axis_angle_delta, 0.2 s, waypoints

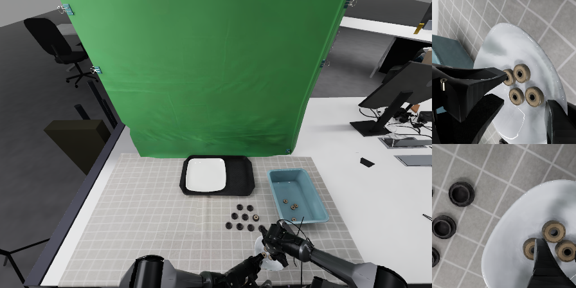R 148 -185 95, 7 -17 -98, -90 -44 1, 29. L 106 -123 83, 40 -63 -66, -37 55 -75, 3. Camera -48 33 923, 69 1 -72, 0 -100 -2

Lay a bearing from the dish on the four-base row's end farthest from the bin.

right position: 0.2 -0.8 -0.8; rotation: 0.70 0.03 -0.71 0.8; gripper: 2.8
left position: 0.0 0.0 0.0; rotation: -0.97 0.20 0.11 0.1; gripper: 0.0
